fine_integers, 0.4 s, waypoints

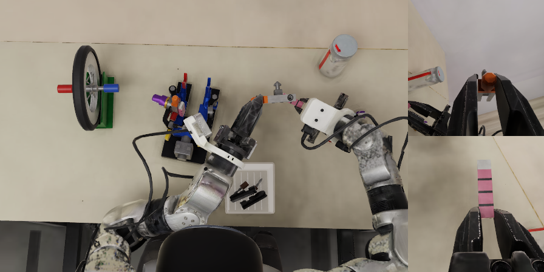R 364 -177 72, 57 57 -59, 82 -41 39, 12. L 314 -66 231, 88 -46 11, -22 -20 96, 12. Camera 72 8 938, 25 1 -97, 5 -100 0
36415,-17661,7154,-21498,-16318,-13504,1211,31411,-6602,23112,14330,6185,11078,1180

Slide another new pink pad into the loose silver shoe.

35471,-19452,12548,-18037,-19214,-19723,0,31416,-6604,23103,14338,6197,11081,0
